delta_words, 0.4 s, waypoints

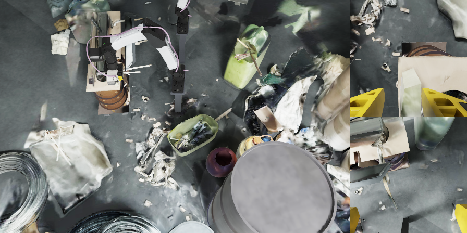R -224 1041 1457, -50 87 3, 9 1 100, 94. L -336 1261 872, 0 98 -20, -100 -2 -9, 37. Camera 1759, 0 89 45, 100 0 0

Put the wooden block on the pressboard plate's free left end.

R right 0 L right 92 down 60 near 104 tipaway 7 ccw 5 tipleft 3 open 1
